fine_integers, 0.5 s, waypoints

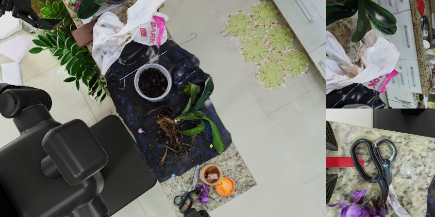R 238 -411 15, -1 26 -97, 100 3 0, 36. L 266 450 297, 76 -28 -58, -36 -93 -1, 95. Camera 271 -133 1198, 8 13 -99, 83 -55 0
23758,-41078,1506,-20483,-21111,-2707,3585,26567,44954,29735,26220,-4939,13471,9460

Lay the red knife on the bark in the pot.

23605,-41032,882,-20446,-21088,-2659,3189,26567,44954,29735,26220,-4939,13471,9460
